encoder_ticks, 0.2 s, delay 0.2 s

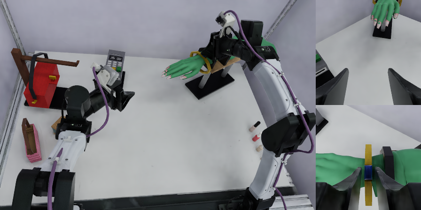R joints 8 117 124 -38 -18 -10, 547 -176 293, 77 44 -47, 49 -87 0, 23. L joints -7 78 40 45 42 -8, 376 144 258, 66 -75 7, -75 -66 4, 63. Camera -118 200 859, 56 -21 -80, -11 -98 18
2139,3379,3463,1613,1838,1929,23,1970,2931,2503,2555,2521,1953,63

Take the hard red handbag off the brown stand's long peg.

2143,3335,3483,1541,1843,1929,22,2073,2885,2599,2259,2551,2033,55
